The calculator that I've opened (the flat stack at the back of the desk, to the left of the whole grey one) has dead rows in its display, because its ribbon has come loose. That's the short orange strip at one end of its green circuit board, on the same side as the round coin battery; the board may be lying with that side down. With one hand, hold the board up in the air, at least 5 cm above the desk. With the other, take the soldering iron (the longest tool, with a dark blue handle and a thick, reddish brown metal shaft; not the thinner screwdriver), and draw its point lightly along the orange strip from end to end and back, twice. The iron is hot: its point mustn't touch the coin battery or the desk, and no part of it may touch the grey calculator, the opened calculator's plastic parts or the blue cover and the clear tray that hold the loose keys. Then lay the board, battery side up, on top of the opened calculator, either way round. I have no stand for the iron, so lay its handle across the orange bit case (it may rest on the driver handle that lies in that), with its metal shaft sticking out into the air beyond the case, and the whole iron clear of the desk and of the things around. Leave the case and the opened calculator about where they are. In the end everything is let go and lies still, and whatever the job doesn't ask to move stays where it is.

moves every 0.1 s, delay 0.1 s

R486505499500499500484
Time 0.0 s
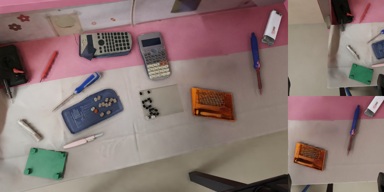C573 R589577289491589544598501519098 L417574251490588547598500519098

R472509498499497500484
R461511498500497500492
R472504499
R474504496503501501500
R471504493504501501500
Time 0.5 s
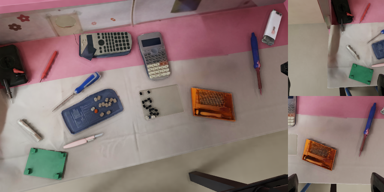C573 R578582289488591540597501526083 L417574251490588547598500519098

R463506490503500501500
R475501492503502501500
R477501492504502501500
R473502490505501502500
R465505486505499502500
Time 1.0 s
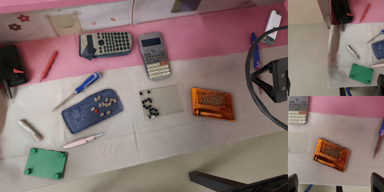C573 R565587285487591540595501530083 L417574251490588547598500519098

R477501490505501502500
R477501492505501502500
R472501493506500503500
R464503490505497503500
R476502493504499502500
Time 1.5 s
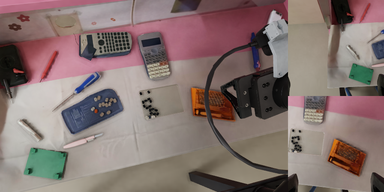C573 R551591280483589542593501535083 L417574251490588547598500519098

R474504495504498502500
R469507495503497502500
R461510493503494502500
R473508495502496501500
R473508494502496501500
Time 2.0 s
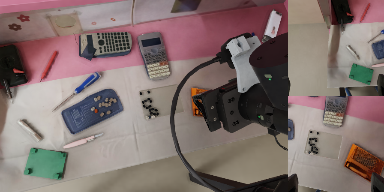C573 R537595276477588542590502544083 L417574251490588547598500519098

R469508493503495501500
R460511490503493502500
R472510493502496501500
R473509492502496501500
R469508491503495501500
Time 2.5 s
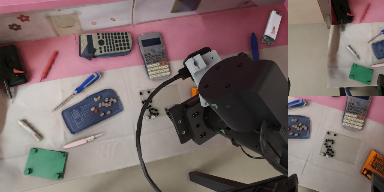C573 R524599273472586542586503551083 L417574251490588547598500519098

R461510488503492502500
R472508492502495501500
R472507492502495501500
R467507491502494502500
R459508488503492502500
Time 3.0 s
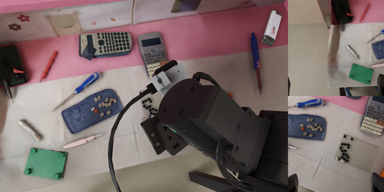C573 R512604268467586540580503560083 L417574251490588547598500519098

R469503492502494502500
R467499493503494504500
R460495494504493506500
R452497490504491506500
R463495493503493504500
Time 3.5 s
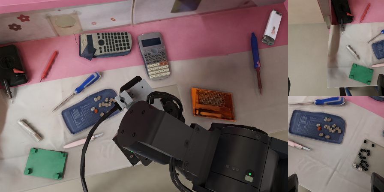C573 R499611263463585537574503567083 L417574251490588547598500519098

R464495493503492504500
R458494492504491506500
R450497488504488506500
R462497489503490504500
R463497489503490504500
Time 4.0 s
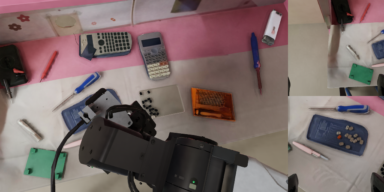C573 R488615260459584535568503573083 L417574251490588547598500519098

R457495489503489506500
R449496486503487506500
R461497487502489504500
R461497487502488505500
R456495487503487506500
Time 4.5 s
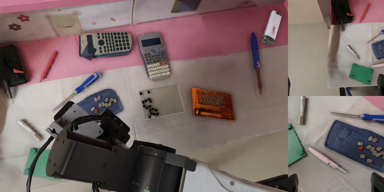C573 R475620256454583531558502581083 L417574251490588547598500519098

R449496485503484507500
R461497486502487505500
R461498486502486504500
R456497487503485506500
R448498484503482507500
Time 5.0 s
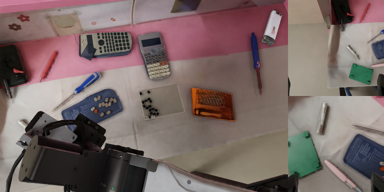C573 R460623253447581525546502589083 L417574251490588547598500519098

R461498485502485505500
R461500483503484505500
R458499482503483506500
R453501481504482507500
R464501482503485506500
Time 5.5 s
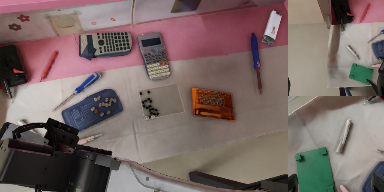C573 R448627249442579518532501595083 L417574251490588547598500519098

R471505484502487504500
R474504486502489504500
R475504488502490504500
R478505488501491504500
R483503489501492503500
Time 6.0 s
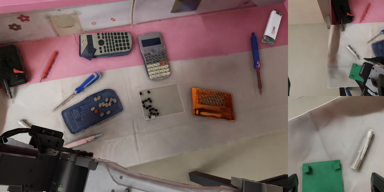C573 R441635246440579512520500598083 L417574251490588547598500519098

R486500491500494503500
R488498492500496503500
R488498493500496503500
R488499493500497503500
R489500493500497503500
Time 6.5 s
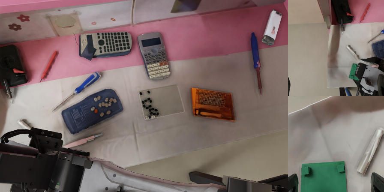C573 R440638245441580510518500598083 L417574251490588547598500519098

R489499494500497503500
R489496494501497503500
R489495493501497503500
R489493494501497503500
R489492494501497504500
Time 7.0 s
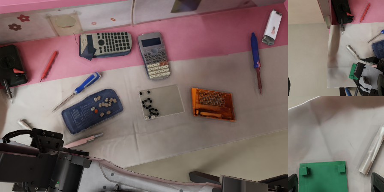C573 R440640245442581510517500598083 L417574251490588547598500519098

R489492494501497504500
R489492494500497503500
R490492494500497503500
R490492494501497504500
R491493494500497503500
R491494494500497503500
R491494494500497503500
R491494494501497503500
R491494494501497503500
R491494494500497503500
R491494494500498503500
R491494494500498503500
R491494494500498503500
R491494494500498503500
R491494494500498503500
R492494495500498503500
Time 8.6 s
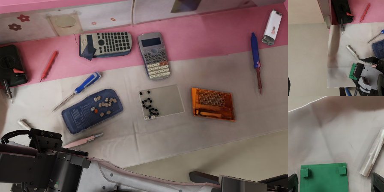C573 R439640244441580510517500599083 L417574251490588547598500519098

R494495496500498502500
R496496498
R497497500
R498498499
hold
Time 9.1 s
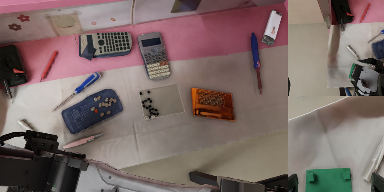C573 R438638243439579509516501599083 L417574251490588547598500519098

hold
R498502498
R497505497
R498506496500500499500
R497507496
R496506496500500499500
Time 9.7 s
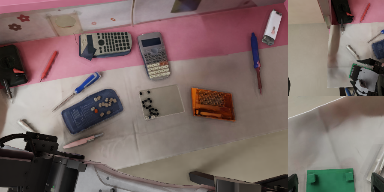C573 R437640242440580509515501599083 L417574251490588547598500519098

R497505497
R498506498500500498500
R499507498
R498506498
R500507498
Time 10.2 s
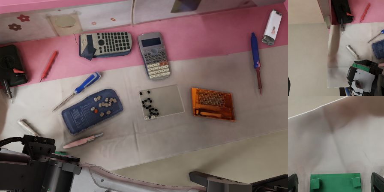C573 R436642241441580508514501599083 L417574251490588547598500519098

R501506499500501498500
R502507500
R502508501
R503508501500501498500
R503509501
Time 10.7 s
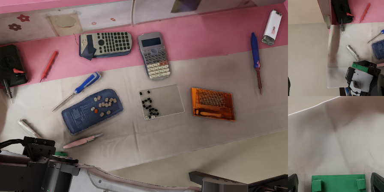C573 R436644240441581507513501599083 L417574251490588547598500519098

R503510501500501497500
R503511501500501497500
R503510501
R503508501
R503507501500501498500
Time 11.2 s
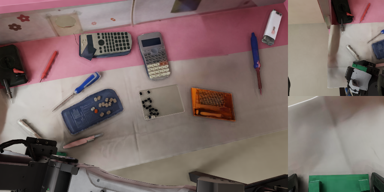C573 R436647240443582507513501599083 L417574251490588547598500519098

R500500500500500500500
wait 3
R500500500500500500460
R500500500500500500460
R501501501500500500460
R501501501500500500460
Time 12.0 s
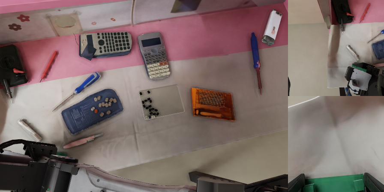C573 R436647240443582507513501599066 L417574251490588547598500519098

R501501501500500500460
R499486501501500502490
R497471501501500505490
R496469501501500505490
R498455503501501508490 L507501501505499495500
R499440506501501511490 L514502502509497490500
R500437506501501512490 L517500502510497489500
R511435512499502512490 L520496500512497488500
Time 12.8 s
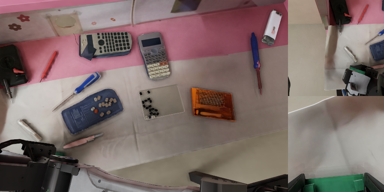C573 R435643240440580507513501599066 L419576252493587549598496521098

R523444518496503511490 L522495501513498487500
R531453520494504509490 L523497501512498485500
R536456526492506510490 L524497501512499484500
R538456526491507511490 L525498501512499483500
R538457522490507511490 L525498500512499483500
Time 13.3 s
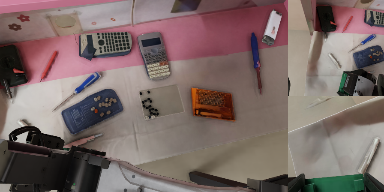C573 R443628244431572506515507599066 L425576253503579561595479523098

R538456520489508514490 L528497498513500482500
R538457520487509516490 L531498498513500480500
R533466516488507512490 L527497498511501483500
R534467515486507513490 L532499498511501482500
R536467514485508516490 L537501499513501480500
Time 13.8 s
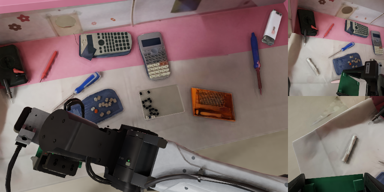C573 R454617252421561504522522595066 L433577252514567573589459521098

R531473510487506512490 L532501497509502483500
R532470512486507512490 L535501495509500482500
R534468512486508515490 L539502498511500481500
R531474510488506512490 L532504496507500484500
R533472513487507513490 L528504496506497482500
